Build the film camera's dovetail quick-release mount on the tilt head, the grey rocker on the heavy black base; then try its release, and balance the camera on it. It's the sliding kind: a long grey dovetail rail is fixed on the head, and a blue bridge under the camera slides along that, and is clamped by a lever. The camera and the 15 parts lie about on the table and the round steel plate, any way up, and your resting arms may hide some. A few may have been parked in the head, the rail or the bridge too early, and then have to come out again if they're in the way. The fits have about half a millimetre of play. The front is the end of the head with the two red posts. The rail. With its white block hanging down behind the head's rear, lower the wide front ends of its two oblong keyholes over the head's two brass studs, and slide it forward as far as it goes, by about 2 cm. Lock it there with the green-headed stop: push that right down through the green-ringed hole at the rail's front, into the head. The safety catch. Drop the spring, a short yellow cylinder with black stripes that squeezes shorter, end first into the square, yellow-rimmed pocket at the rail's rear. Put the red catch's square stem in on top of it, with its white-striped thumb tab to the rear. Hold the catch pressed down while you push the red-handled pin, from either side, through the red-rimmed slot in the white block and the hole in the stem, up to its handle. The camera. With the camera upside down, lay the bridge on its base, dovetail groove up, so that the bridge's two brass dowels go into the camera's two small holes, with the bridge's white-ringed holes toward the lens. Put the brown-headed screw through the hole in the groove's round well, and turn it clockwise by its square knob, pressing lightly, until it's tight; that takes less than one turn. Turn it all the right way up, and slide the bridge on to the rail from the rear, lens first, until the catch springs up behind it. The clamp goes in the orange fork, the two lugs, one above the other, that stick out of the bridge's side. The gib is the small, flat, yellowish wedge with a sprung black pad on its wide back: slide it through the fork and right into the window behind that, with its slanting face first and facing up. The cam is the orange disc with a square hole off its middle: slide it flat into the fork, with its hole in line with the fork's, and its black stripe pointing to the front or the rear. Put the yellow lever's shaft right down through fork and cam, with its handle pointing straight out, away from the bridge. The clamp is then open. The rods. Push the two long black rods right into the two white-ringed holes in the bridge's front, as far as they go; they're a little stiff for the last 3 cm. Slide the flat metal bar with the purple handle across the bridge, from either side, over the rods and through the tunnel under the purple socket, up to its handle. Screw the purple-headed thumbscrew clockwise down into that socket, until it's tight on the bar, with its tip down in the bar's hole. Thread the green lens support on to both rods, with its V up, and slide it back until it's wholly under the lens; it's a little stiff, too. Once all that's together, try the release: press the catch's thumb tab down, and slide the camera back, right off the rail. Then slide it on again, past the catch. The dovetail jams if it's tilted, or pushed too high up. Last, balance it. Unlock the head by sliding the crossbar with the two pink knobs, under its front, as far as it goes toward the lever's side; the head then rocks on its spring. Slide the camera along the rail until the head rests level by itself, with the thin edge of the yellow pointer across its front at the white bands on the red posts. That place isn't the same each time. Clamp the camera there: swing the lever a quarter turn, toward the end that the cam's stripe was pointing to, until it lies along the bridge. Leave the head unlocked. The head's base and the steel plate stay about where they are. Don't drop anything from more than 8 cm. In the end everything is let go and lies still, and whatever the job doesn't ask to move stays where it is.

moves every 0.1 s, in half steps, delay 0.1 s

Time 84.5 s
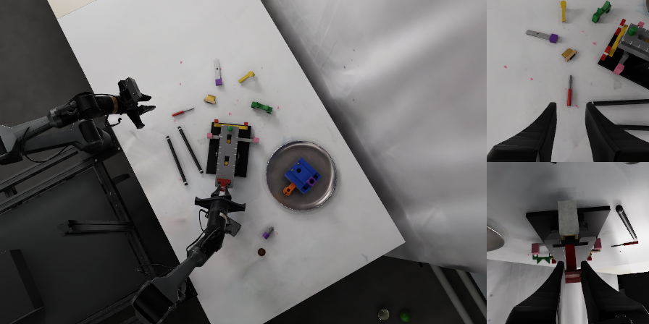C580 R486830282507570571401497513016 L427809351561574528541500409029

hold
R500502500
R498506499
R498508499
R499510497
R499510497
R497510496
R498510495
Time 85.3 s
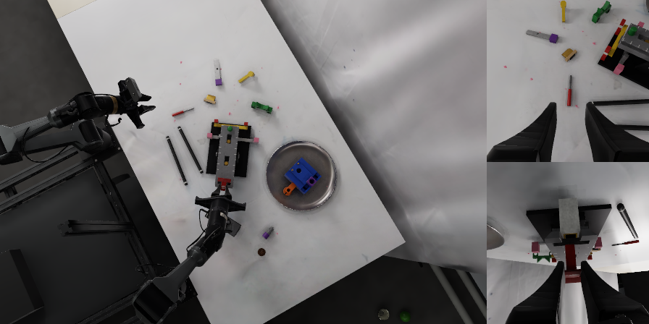C580 R487829283508569572401498513016 L427809351561574528541500409029

R498510495
R497510494
R496508495
R496508495
R496508495
R497508494
R497508494
R498508495
R497506496
R497506496
R497506496
R497506496
R497506496
R497506496
R497506496
R497506496
R497506496
R497506496
R497506496
R497506496
R497506496
R497506496
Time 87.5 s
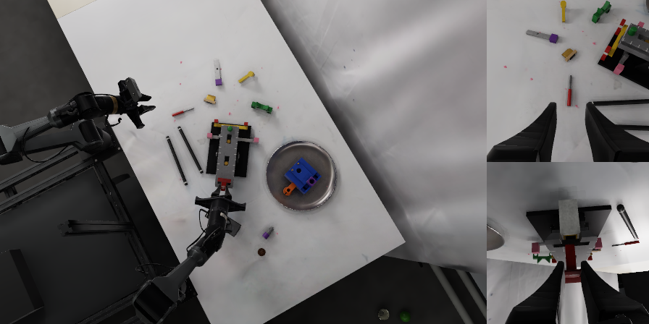C580 R487830282508569572401497513016 L427809351561574528541500409029

R497502496
R497500496
R497498496
R497494496
R497496496
R499496497
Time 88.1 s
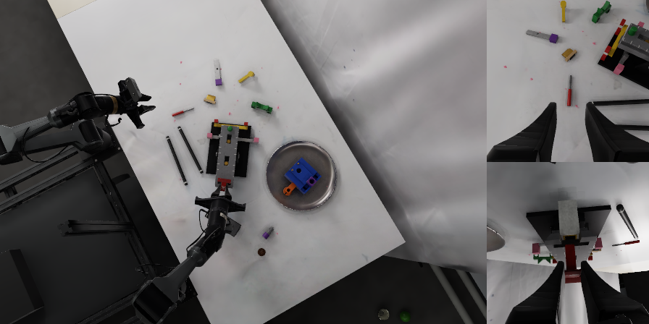C580 R487830282508570571401497514016 L427809351561574528541500409029

R498496499
R498494499
R500494500
R500494500
R500494500
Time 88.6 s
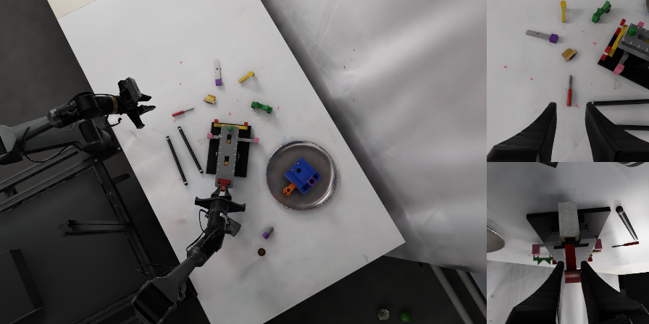C580 R486830282508570571401497514016 L427809351561574528541500409029

R499494502
R499494502
R499494502
R499494502
R499494502
R499492502
R499494502
R499492502
R499492502
R499492502
R499492502
R499492502
R499492502
R499492502
R499492502
R499492502
R499492502
R501492503
R499494502
R499492502
R501492503
R501492503
R499492502
R501492503
R501492503
R501492503
R501492503
R499492502
R501492503
R501492503
R501492503
R501492503
R499492502
R499492502
R501494503
R501494503
R501494503
R499494502
R499494502
R501494503
R501494503
R501494503
R499494502
R499494502
R501494503
R501494503
R499492502
R499494502
R500494504
R500496504
R500498504
R499500506503498499490
R499500506
R498500503
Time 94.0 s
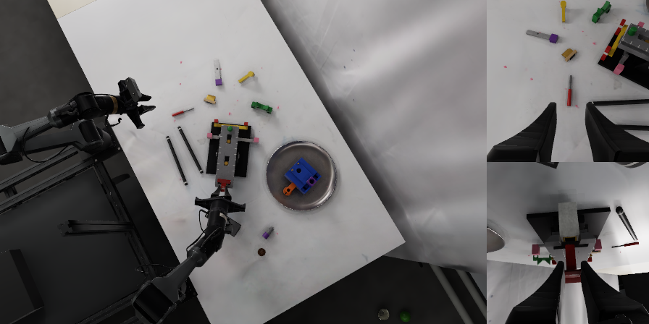C580 R486830282508570571401497513016 L427809351561574528541500409029

R499502502
R497504501
R497504501
R497504501
R497504501
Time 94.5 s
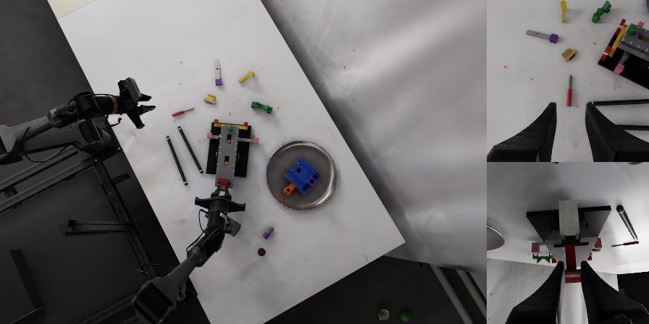C580 R487830282508570571401498513016 L427809351561574528541500409029

R497504501
R497504501
R497504501
R497504501
R497504501
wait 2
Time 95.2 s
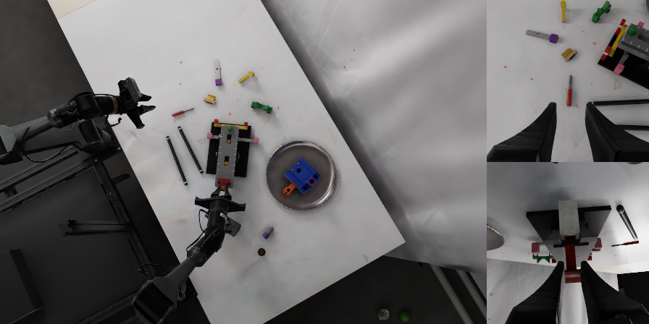C580 R486830282508569572401498513016 L427809351561574528541500409029

hold
R497500501
R497496501
R497494501
R496490500499498502490
R497490501
R497492501
R498492499
R497492501
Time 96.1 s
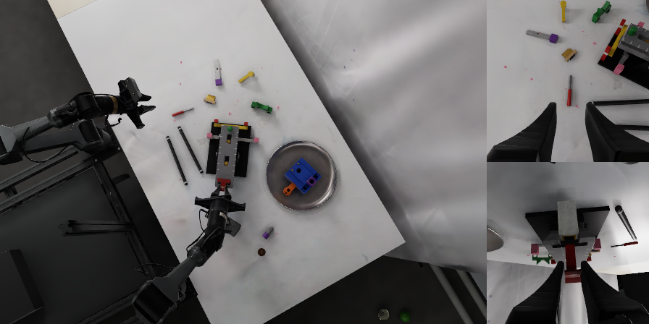C580 R486830282507570571401497513016 L427809351561574528541500409029

R497492501
R497492501
R498492499
R498492499
R499492502
R500492500
R502492501
R502492501
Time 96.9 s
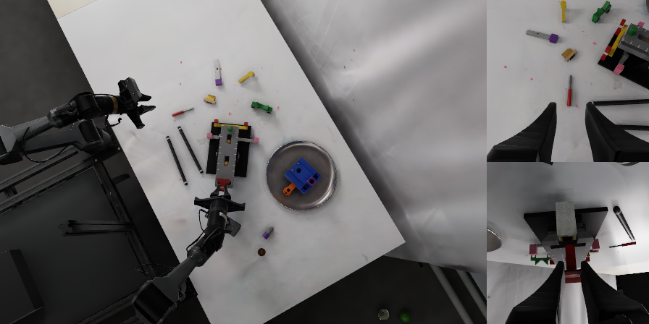C580 R486830282506570571401497512016 L427809351561574528541500409029

R502492501
R502492501
R502492501
R502492501
R502492501
R502494501
R502496501
R502496501
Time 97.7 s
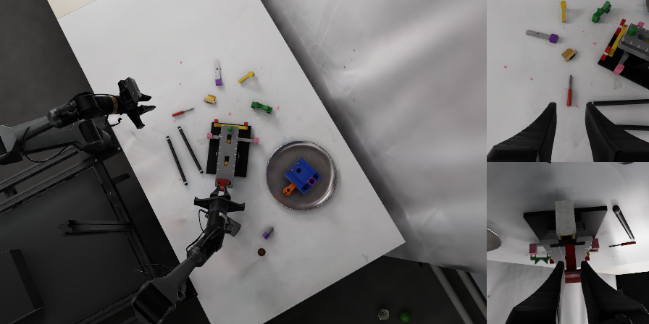C580 R486829282506570571401496512016 L427809351561574528541500409029

R503496502
R503496502
R502496501
R502496501
R503496502
R503498502
R506498501
R509498500501502498490
R509500500
R509500500
R509500500
R509500500
R509500500
R507500499
R506500501
R506502501
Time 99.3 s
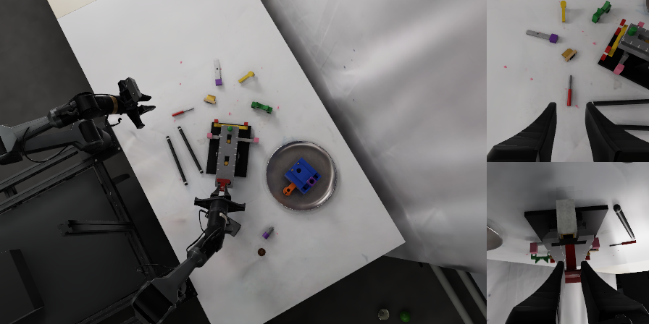C580 R486829282506570571401497512016 L427809351561574528541500409029

R504502500
R504500500
R504502500
R504502500
R504502500
R504502500
R504502500
R504502500
R504502500
R504502500
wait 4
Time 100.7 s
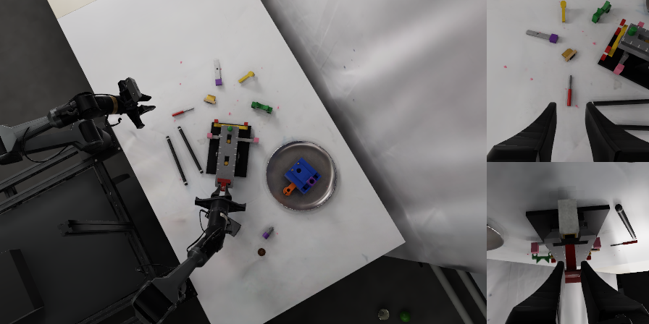C580 R487829282507570571401497513016 L427809351561574528541500409029

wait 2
R500502500
R497504501
R498506499
R497508498
R494510499
R495512497497500501490
R493514496
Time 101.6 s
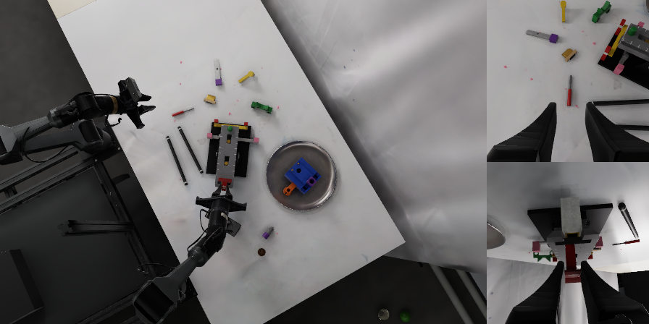C580 R487829283508569572401498513016 L427809351561574528541500409029

R491516495
R489514496
R489512496
R489512496
R489512496
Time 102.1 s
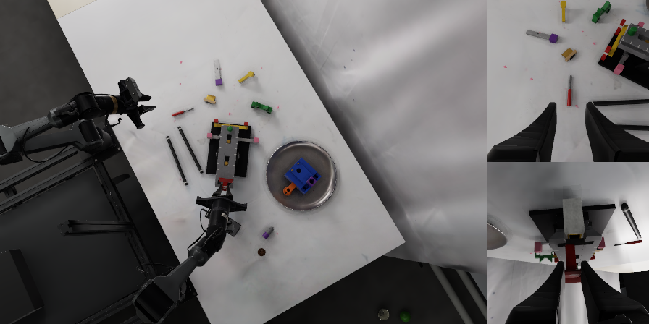C580 R488830283509569572401498514016 L427809351561574528541500409029

R489512496
R489512496
R489512496
R490510494
R490510494
R490510494
R490510494
R490510494
R490510494
R490510494
R491510495
R491510495
R490510494
R491510495
R497504498498500499490
R504498500501502498490
R505490498
R505482498
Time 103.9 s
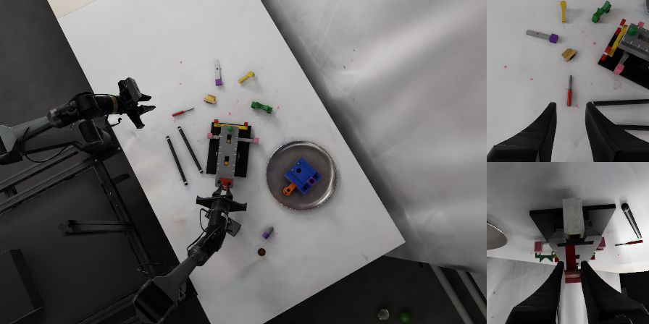C580 R488830283509569572401498515016 L427809351561574528541500409029

R505484498
R504484500
R505484503
R505484503
R505484503
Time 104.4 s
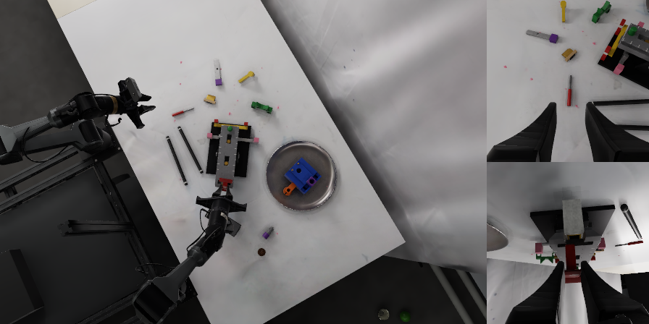C580 R488830282509570571401498515016 L427809351561574528541500409029

R505484503
R505484503
R505484503
R505484503
R505484503
R505486503
R504486505
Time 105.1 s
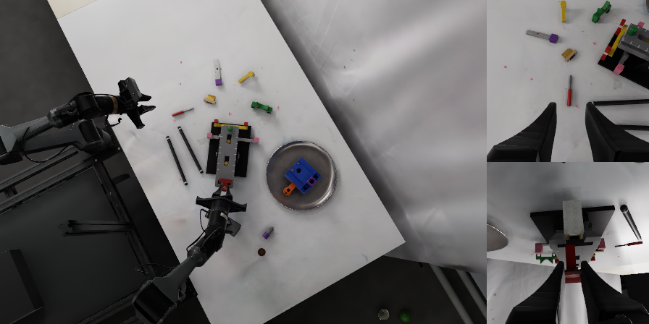C580 R488830282509570571401498515016 L427809351561574528541500409029

R503488504
R503488504
R503490504
R503490504
R503490504
R503490504
R503490504
R503490504
R503492504
R501496503
hold
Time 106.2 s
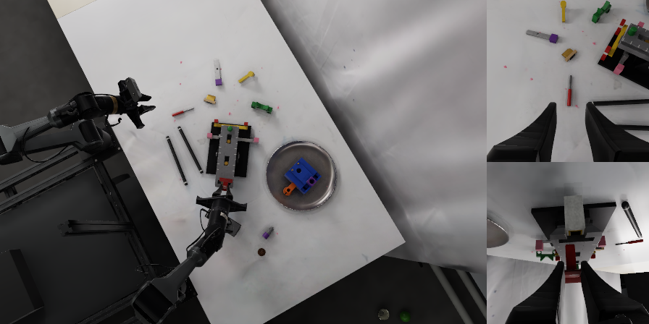C580 R488828282510569571401499515016 L427809351561574528541500409029

hold
R496500500499498502490
R490504497499496502490
R486506497497494501490
R489506496497494501490
R490506497
R493504496
R495504497
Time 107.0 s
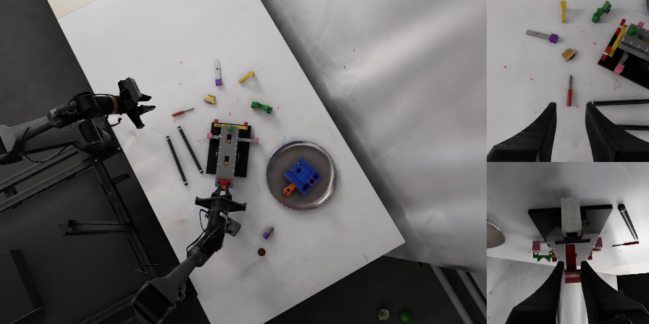C580 R487829282508570571401499512016 L427809351561574528541500409029

R495504497
R495504497
R495504497
R495504497
R495504497
R495504497
R495504497
R497502498
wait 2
